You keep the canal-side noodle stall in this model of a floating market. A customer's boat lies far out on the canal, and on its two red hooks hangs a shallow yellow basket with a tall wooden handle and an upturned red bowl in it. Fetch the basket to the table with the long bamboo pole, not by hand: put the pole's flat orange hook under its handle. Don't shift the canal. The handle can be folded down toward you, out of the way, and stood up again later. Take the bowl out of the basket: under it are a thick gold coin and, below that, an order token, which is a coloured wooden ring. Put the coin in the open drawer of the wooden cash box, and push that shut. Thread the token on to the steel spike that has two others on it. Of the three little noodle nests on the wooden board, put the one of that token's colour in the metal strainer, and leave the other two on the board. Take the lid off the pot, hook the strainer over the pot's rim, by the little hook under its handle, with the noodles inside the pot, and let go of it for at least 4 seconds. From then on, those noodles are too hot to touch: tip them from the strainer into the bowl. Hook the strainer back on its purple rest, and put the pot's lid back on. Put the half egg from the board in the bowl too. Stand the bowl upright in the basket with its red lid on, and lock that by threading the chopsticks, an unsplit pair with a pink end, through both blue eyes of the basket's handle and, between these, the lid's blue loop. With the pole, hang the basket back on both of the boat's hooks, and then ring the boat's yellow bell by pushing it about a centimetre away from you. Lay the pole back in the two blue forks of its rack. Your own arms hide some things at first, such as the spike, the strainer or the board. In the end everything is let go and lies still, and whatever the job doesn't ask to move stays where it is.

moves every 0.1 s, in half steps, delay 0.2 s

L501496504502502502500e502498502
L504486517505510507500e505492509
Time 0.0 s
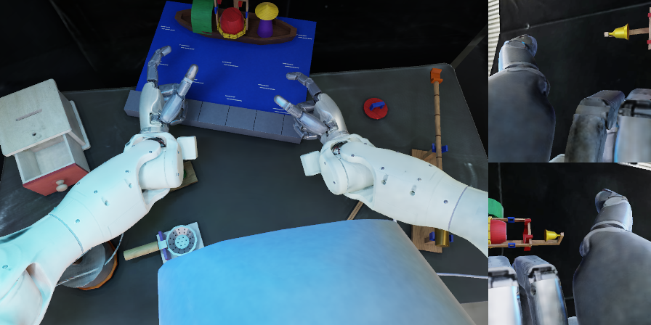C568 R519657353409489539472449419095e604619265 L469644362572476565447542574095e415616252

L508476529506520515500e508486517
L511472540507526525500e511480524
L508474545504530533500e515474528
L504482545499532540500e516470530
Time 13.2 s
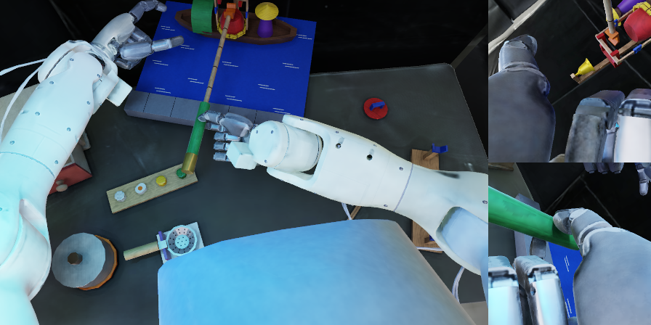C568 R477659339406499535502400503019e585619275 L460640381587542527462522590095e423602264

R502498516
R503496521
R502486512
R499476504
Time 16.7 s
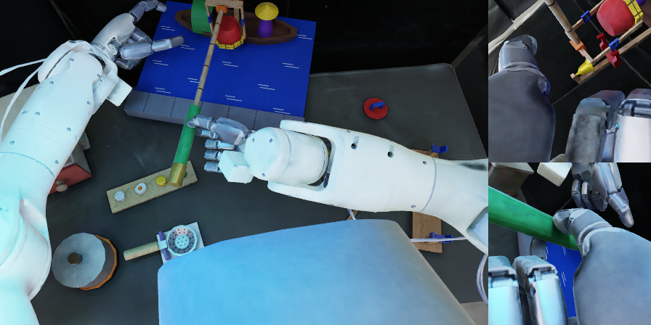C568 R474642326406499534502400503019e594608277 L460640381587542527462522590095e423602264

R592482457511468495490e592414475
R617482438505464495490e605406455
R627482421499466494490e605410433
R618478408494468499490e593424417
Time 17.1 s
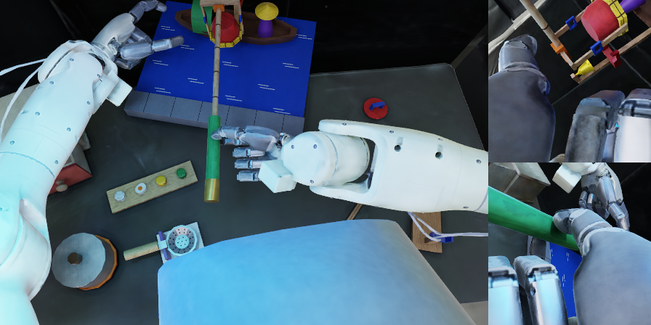C568 R492639315401501511499400497019e609595271 L460640381587542527462522590095e423602264

R599472406492472503490e577446415
R570472422491480505490e556468424
R538480452495488505490e532484454
R514492482e512494481
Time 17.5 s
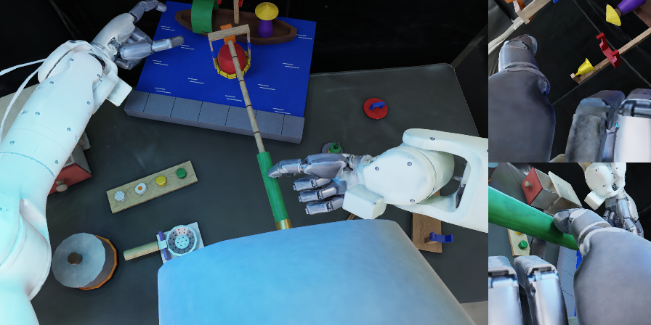C568 R513634295401500489500400503019e625582257 L460640381587542527462522590095e423602264

R502498496
hold
hold
hold
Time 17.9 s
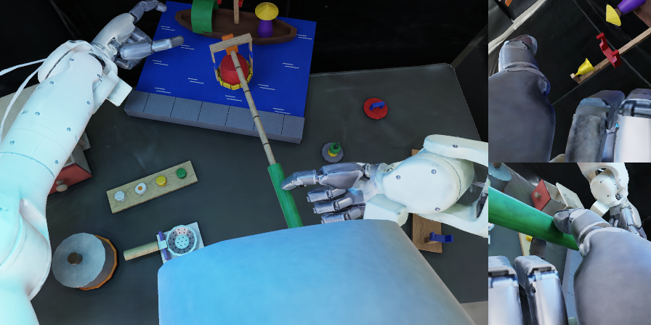C568 R515633293401499487501400503019e627581253 L460640381587542527462522590095e423602264

hold
hold
hold
R504504501e500500498
R514518498504496501490e502498496
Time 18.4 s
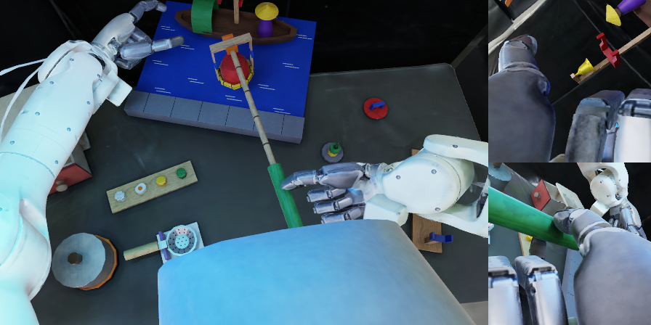C568 R515633293401499487501400503019e628581253 L460640381587542527462522590095e423602264

R531538492508490499490e505494493
R547552482510484497490e505492489
R558562469508480497490e508490487
R570568456506476497490e508490485
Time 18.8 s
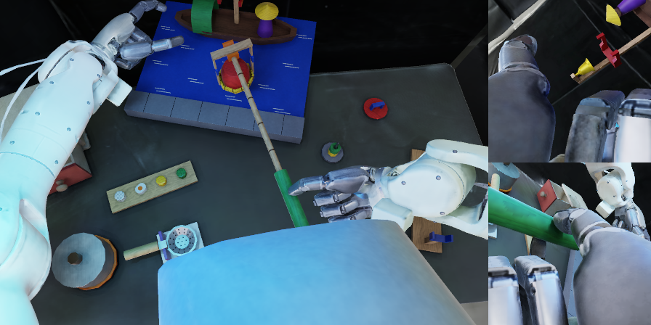C568 R521640291402500480500400498019e628580251 L460640381587542527462522590095e423602264

R582570442504472497490e508490483
R588568426500472498490e508490481
R589560419494472499490e508492481
R585546418490472501490e508494483
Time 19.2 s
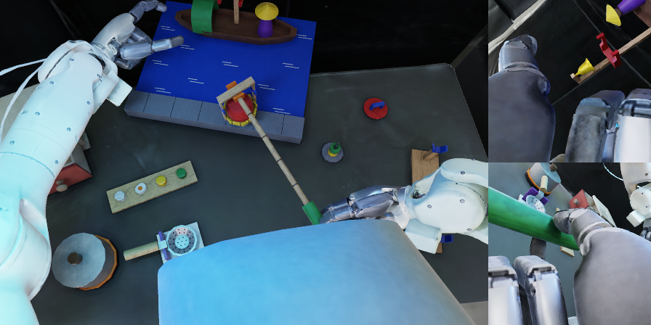C568 R538656278408503460499400495019e630578248 L460640381587542527462522590095e423602264

R574534425490476501490e506496485
R558522441490484501490e505496489
R535512464494492499490e503496492
R512504487e500498498
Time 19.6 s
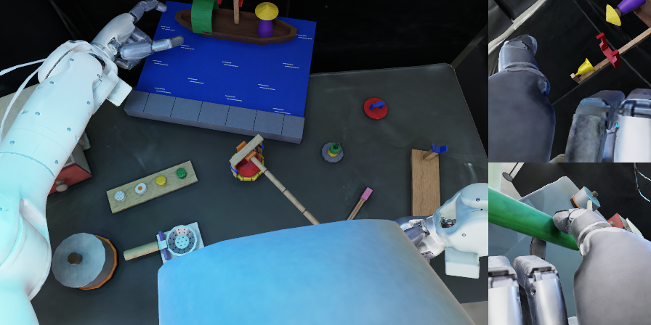C568 R554663262417499445500400503019e631577245 L460640381587542527462522590095e423602264

hold
hold
hold
hold
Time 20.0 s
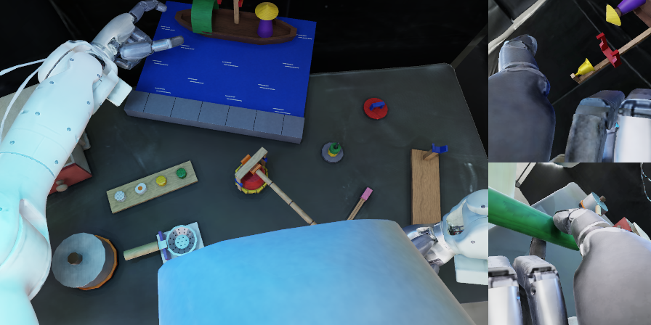C568 R556664260417499444499400503019e632576244 L460640381587542527462522590095e423602264

hold
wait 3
R502512500498500502490
R502524500
R502528498
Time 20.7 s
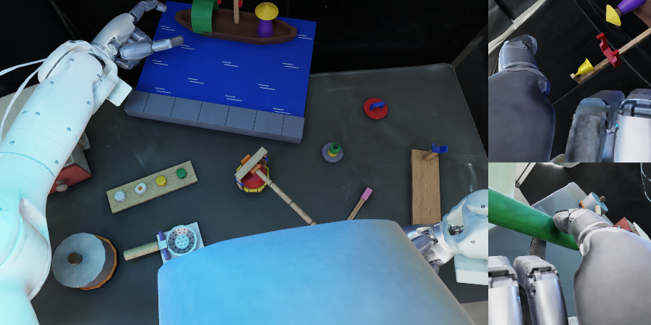C568 R556665261417498444500400504019e631577246 L460640381587542527462522590095e423602264

R500520498498500500490
R500516498
R500514500
R502520500
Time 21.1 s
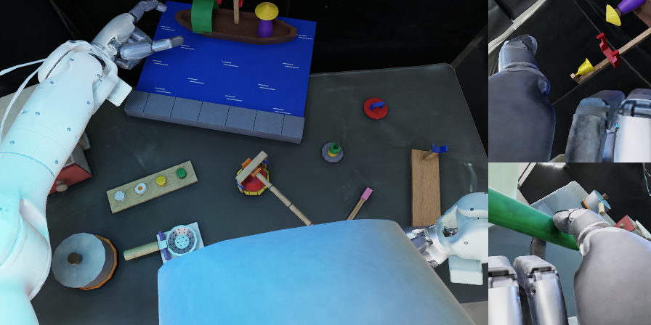C568 R556669260417497444500400505019e629578250 L460640381587542527462522590095e423602264

R502528498
R502530496
R502518498
R509506491
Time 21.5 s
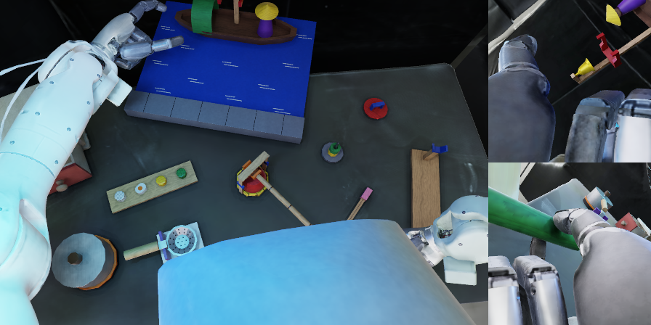C568 R556674260417497444500400505019e627580253 L460640381587542527462522590095e423602264

R516500482
R519500478
R521500480
R521498478
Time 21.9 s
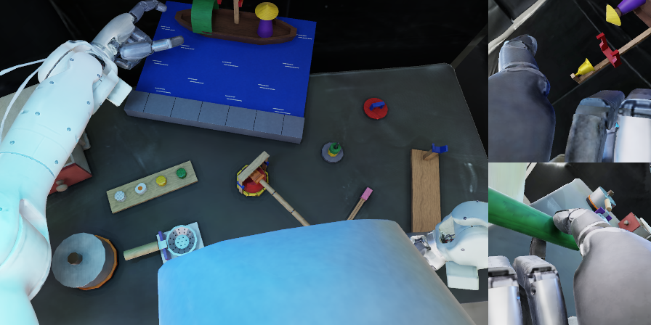C568 R559675257417497444500400505019e628581251 L460640381587542527462522590095e423602264

R521498478
R514500486
R509462491
R507424491
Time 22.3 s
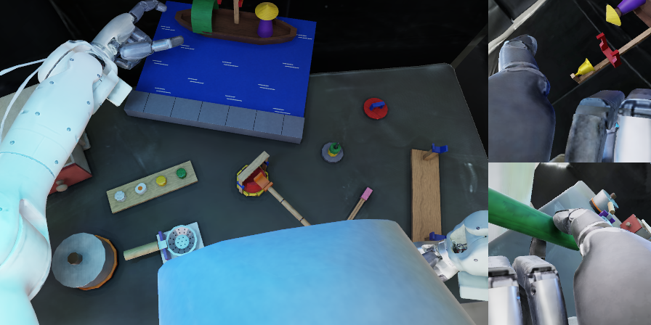C568 R562675254417497444500400505019e632579244 L460640381587542527462522590095e423602264

R500400500
R494374503e450340546
R505402507e441354553
R508454503
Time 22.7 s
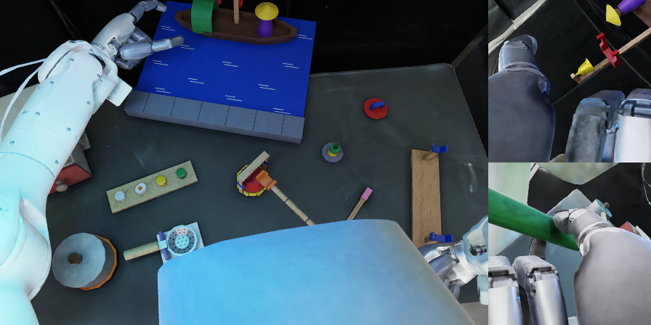C568 R562655252417495444502400506019e632570237 L460640381587542527462522590095e423602264

R502482498
R502496500e491488509
Re493494509
hold
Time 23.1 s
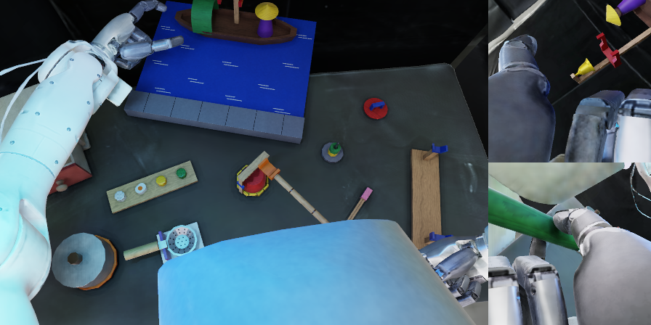C568 R563649253417497444500400505019e626555242 L460640381587542527462522590095e423602264

hold
hold
R503504508500504500490e499504504
R510516535498514500490e503516508
R519528569496528499490e508532513
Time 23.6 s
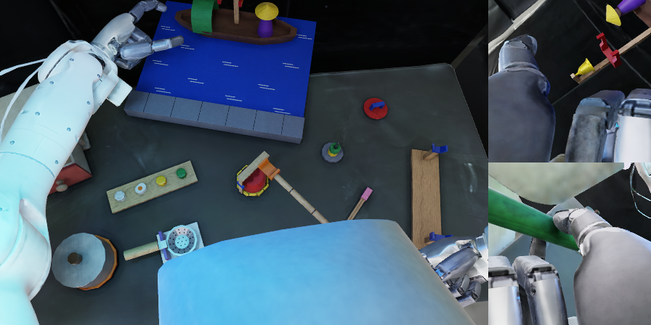C568 R564650253417497445500400505019e626556244 L460640381587542527462522590095e423602264

R533540593496538499490e512544514
R550550611496548501490e515554512
R570554620496556501490e515560508
R590554618498560500490e516560500
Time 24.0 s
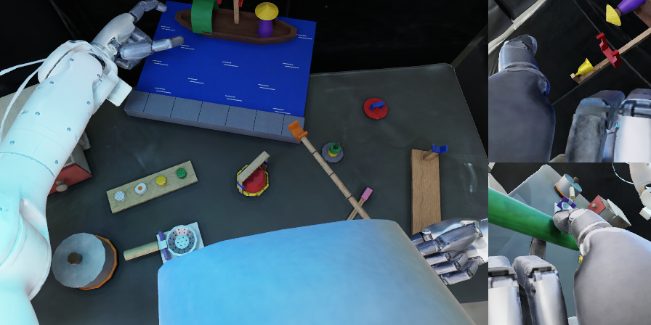C568 R571658273404496471502400507019e628563246 L460640381587542527462522590095e423602264

R607552608500560500490e515556494
R618544589502558500490e513550490
R615534567502550498490e512540485
R595522546502538498490e510528487
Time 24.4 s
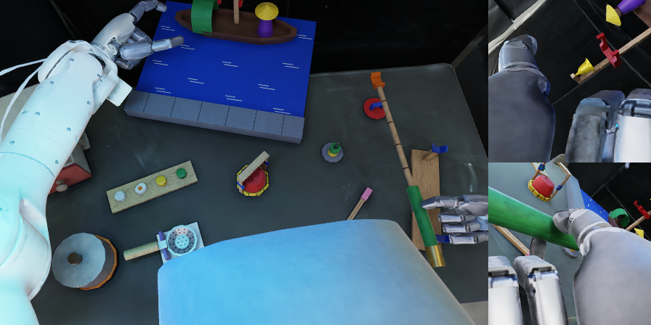C568 R593668297401496515505400505019e631574245 L460640381587542527462522590095e423602264

R560512524502522498490e505516491
R523504507500508498490e502506496
R504500502
hold
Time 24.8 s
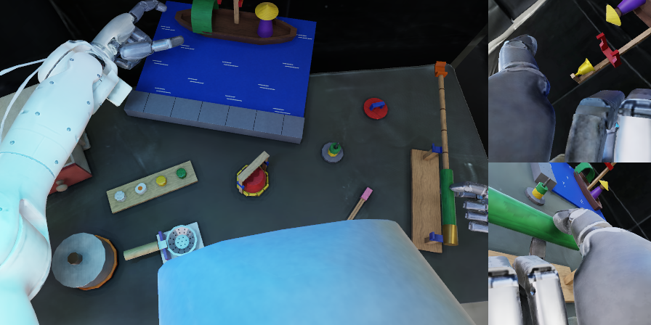C568 R606671303406497533504400503019e632579243 L460640381587542527462522590095e423602264

hold
hold
R498512500
R498524500
R498528498
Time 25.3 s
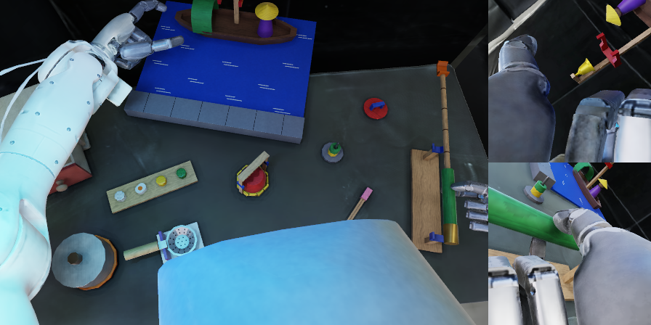C568 R606672303406498533504400503019e632580244 L460640381587542527462522590095e423602264

R496528498
R498518498
R498508498
R500504500e503506492
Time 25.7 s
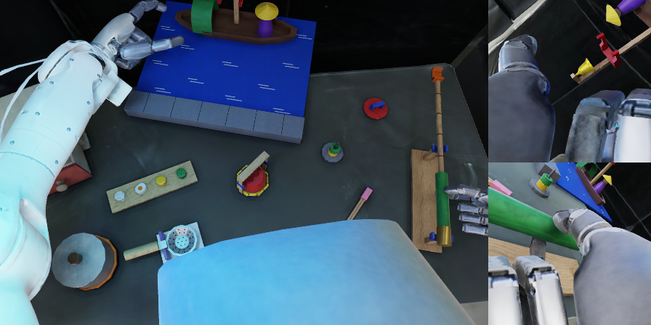C568 R606678303406498533503400503019e630583247 L460640381587542527462522590095e423602264

R500502500500500500534e505506491
R502502498500502500534
R500500500500500500525
hold
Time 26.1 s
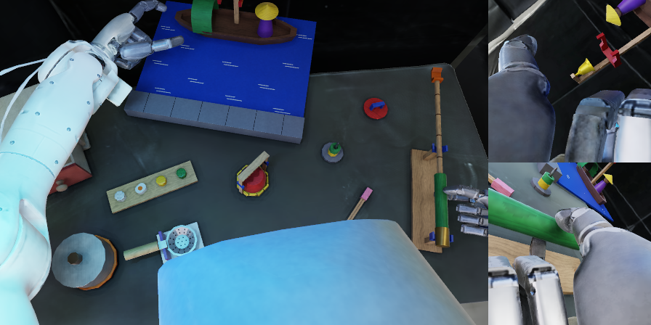C568 R606678303406497534504400503046e631584247 L460640381587542527462522590095e423602264

hold
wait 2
R511500495
R521500493
R526500489
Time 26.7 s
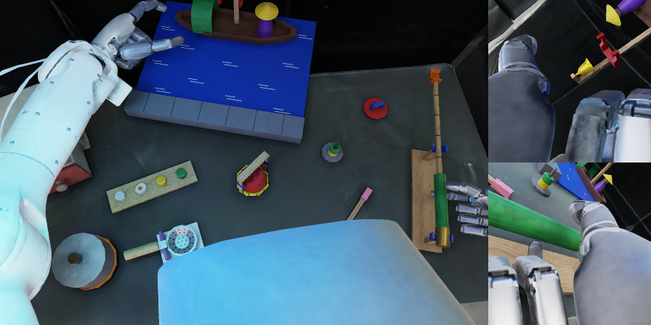C568 R607678302406498534504400503047e631584247 L460640381587542527462522590095e423602264

R528500489
R521500491
R513492494e511500475
R511482495e514496466
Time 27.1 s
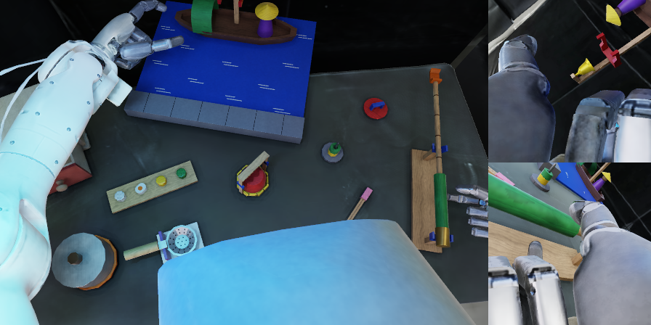C568 R612678301406498534504400503047e632584244 L460640381587542527462522590095e423602264

R515450496500502500531
R517420494502500500531
R510406503504502502515
R508400503504504502500e506500402
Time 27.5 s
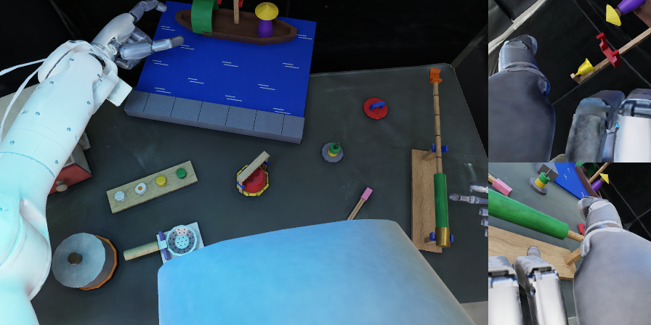C568 R614669299405499532503400504076e635584231 L460640381587542527462522590095e423602264

R509410495e501444462
R503416492e500422486
R501444494e499442496
R499470496e498464500
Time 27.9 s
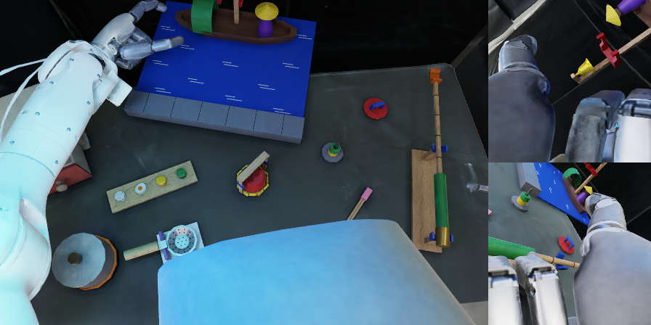C568 R615652300406497534504400501077e638584214 L460640381587542527462522590095e423602264

R499496496
hold
hold
hold
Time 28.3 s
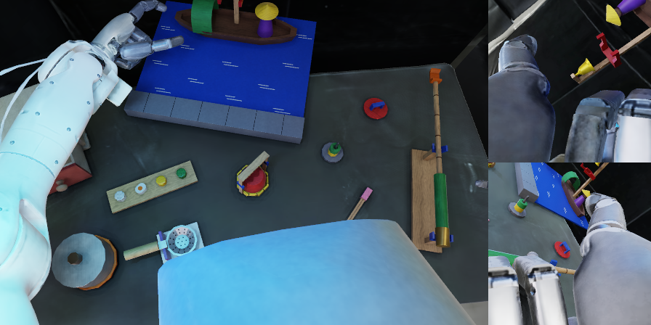C568 R615650299406497533504400503077e638579214 L460640381587542527462522590095e423602264

R496502501e500500502
R485506504500496498500e501504506
R473514509503488494500e500510516
R456520513503482492500e501514524
R443524517505476491500e500518532
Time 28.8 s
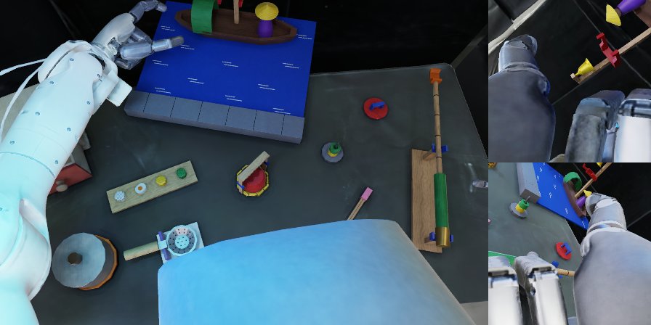C568 R612651300404499530501400502077e638580216 L460640381587542527462522590095e423602264

R431526519509472489500e499520540
R421526520512468485500e496520546
R413528521514462484500e493520554
R406526522518458482500e490520561
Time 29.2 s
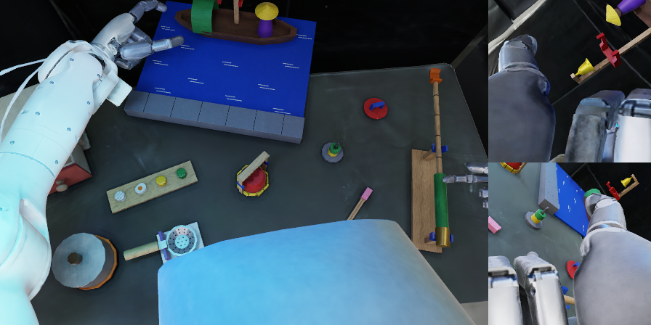C568 R598657304401507510492400495077e637584224 L460640381587542527462522590095e423602264

R400522524523456481500e486516565
R396516525529452479500e481512570
R394512523531448478500e475508573
R395508521535446478500e470504575
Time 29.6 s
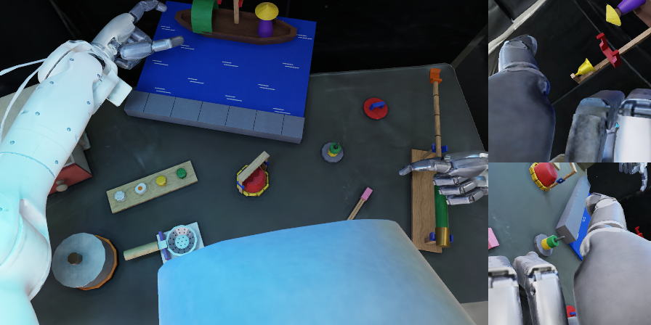C568 R578662309405523479482405474077e634587238 L460640381587542527462522590095e423602264

R397504519539444479500e464500574
R397498517541440479500e460494576
R399494515543440479500e454486573
R403490514545440481500e451480568
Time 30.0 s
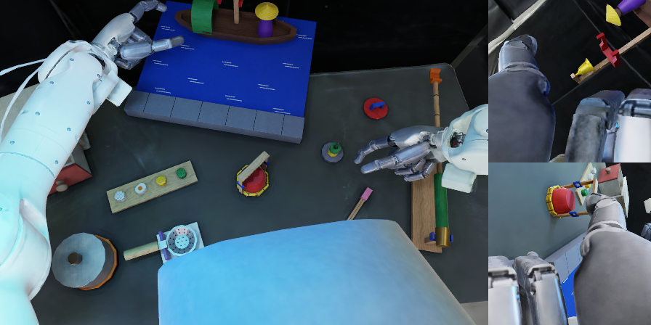C568 R556664313426548453485420441077e627587253 L460640381587542527462522590095e423602264

R408488511545438481500e448476564
R412486509545438481500e444472559
R419484506545440481500e443468553
R427482503542442483500e444466545
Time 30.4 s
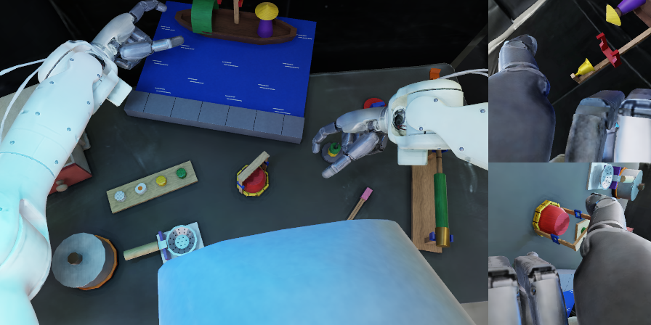C568 R537661316459575447509446416077e616582266 L460640381587542527462522590095e423602264

R433482502538444483500e445466539
R440484498536446482500e445466533
R448486497534450484500e450466526
R456486498530454486500e455468521
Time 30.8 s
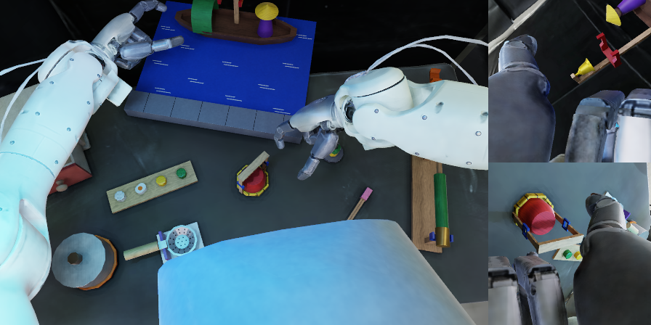C568 R523658317490592462540469414077e605575275 L460640381587542527462522590095e423602264

R462488497526460487500e460472517
R468490496522466489500e464476512
R476492497517474492500e473480509
R484494498513480494500e479486505
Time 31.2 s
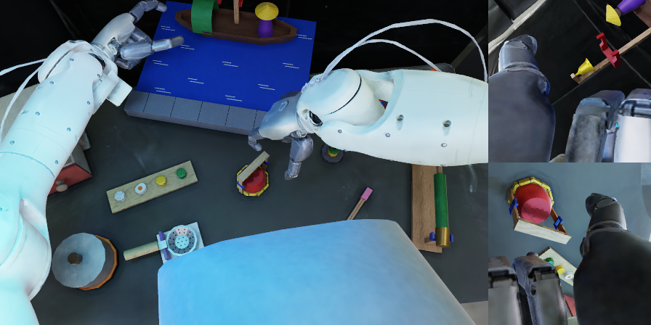C568 R514655317509598481563480425077e596570279 L460640381587542527462522590095e423602264

R492498499506488497500e488492502
Re496498501
hold
hold
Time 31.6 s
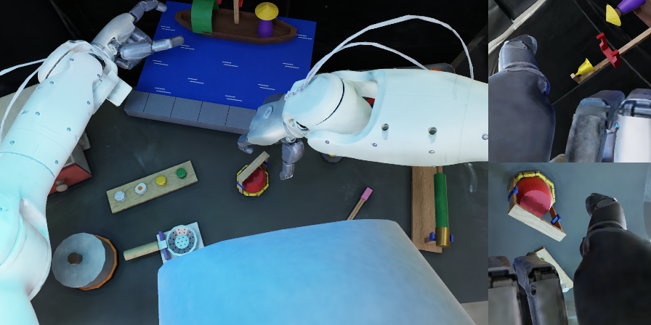C568 R512654316512598488569482430077e593568280 L460640381587542527462522590095e423602264

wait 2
R500512500
R500524500
R500528500
R498528502
R498528500
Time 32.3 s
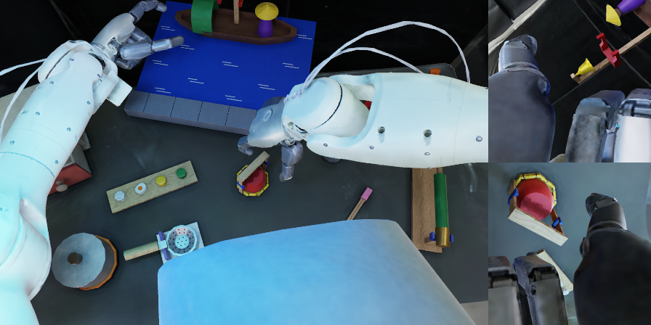C568 R512658316512598488569483430077e592569281 L460640381587542527462522590095e423602264

R500528500
R500522500
R500522498
R502526498
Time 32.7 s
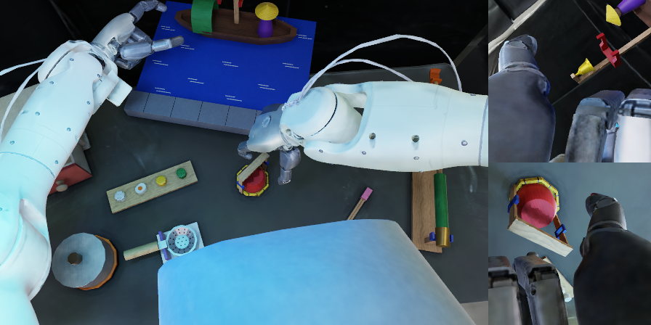C568 R512664316512598488569482430077e591572282 L460640381587542527462522590095e423602264

R502522498
R509510491
R518504482
R521502480
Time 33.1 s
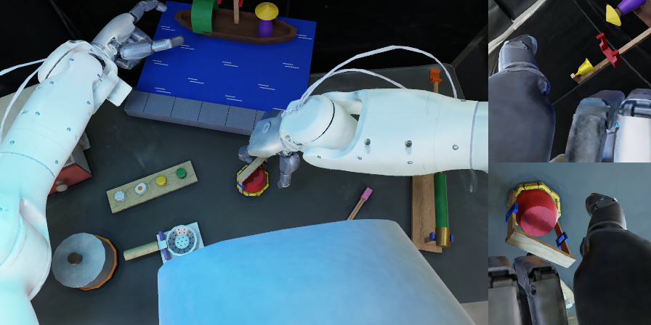C568 R513668315513598488569482430077e591574282 L460640381587542527462522590095e423602264

R520502482
R520502482
R520502482
R516502486
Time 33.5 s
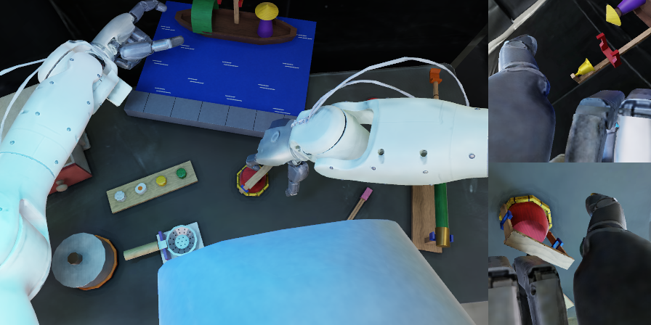C568 R517668311513598488569482430077e595573280 L460640381587542527462522590095e423602264

R514504486
R516508484
R518508482
R520508482
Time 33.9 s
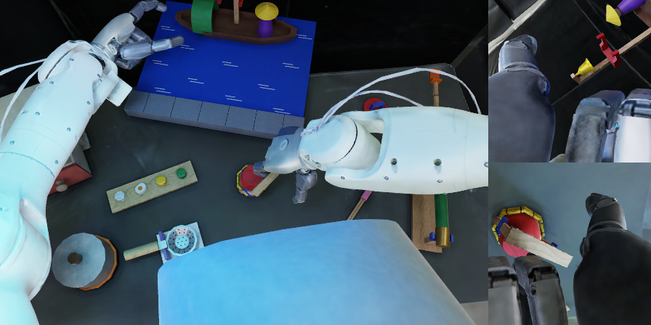C568 R521669307513598488569482430077e599573279 L460640381587542527462522590095e423602264

R518508484
R516512486
R516516486
R516518484
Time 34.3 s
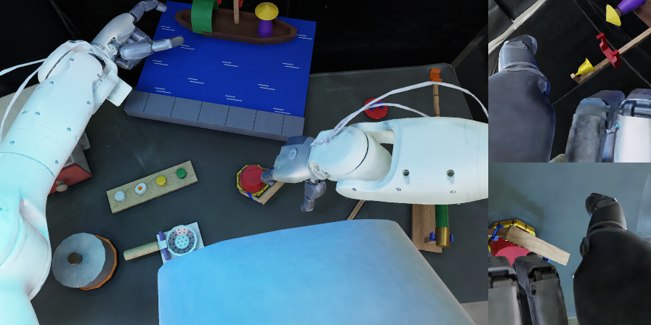C568 R524671304513598488569483430077e602574277 L460640381587542527462522590095e423602264

R516516484
R516516484
R514518488
R511518489
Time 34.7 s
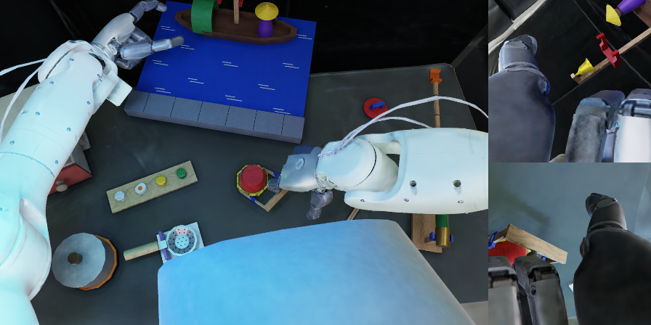C568 R528675300513598488569483430077e604575276 L460640381587542527462522590095e423602264

R509516489
R505468495
R502422498
R500446502
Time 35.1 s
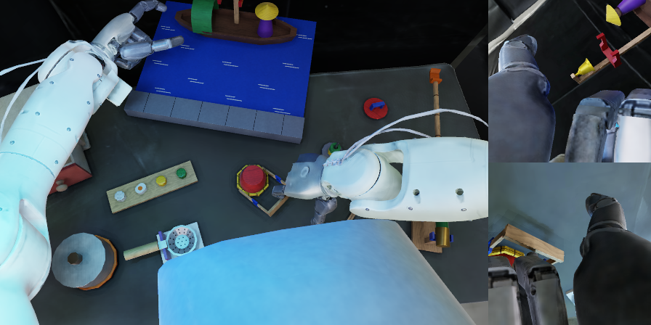C568 R530675298513598488569482430077e606575274 L460640381587542527462522590095e423602264

R500486502
hold
hold
R493506511502502500500e493508507
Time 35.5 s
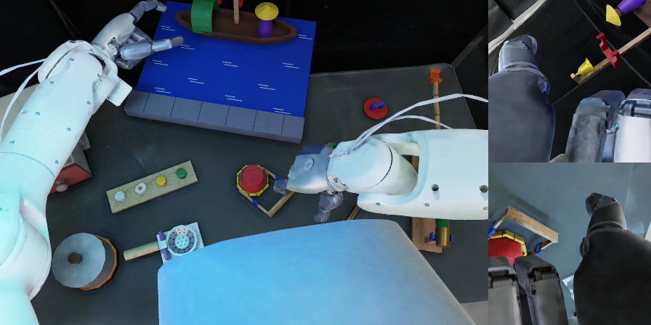C568 R530668299512599488569483430077e607573273 L460640381587542527462522590095e423602264

R467518540508506501500e477532521
R435532568515510506500e459562535
R412542576517514510500e447584538
R405544567512518514500e444592529
R419540548506518513500e451584518
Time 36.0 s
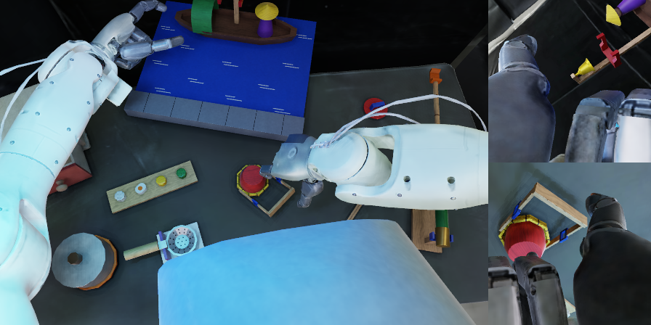C568 R517673312508600497564493423077e601582277 L460640381587542527462522590095e423602264

R450528528503514508500e469556508
R481512510501506504500e488522502
R498502502
hold
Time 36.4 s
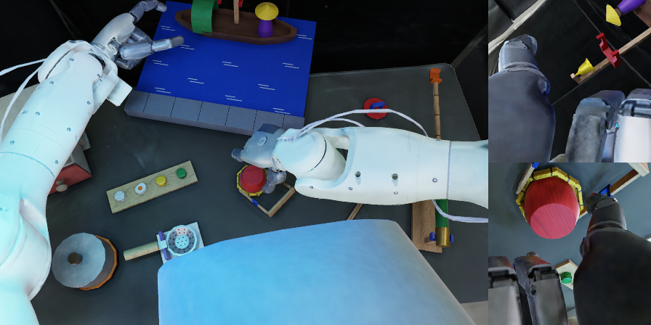C568 R506679319501600500556500417077e594595281 L460640381587542527462522590095e423602264

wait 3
R498512500
R498524500
R500530500
R500528500
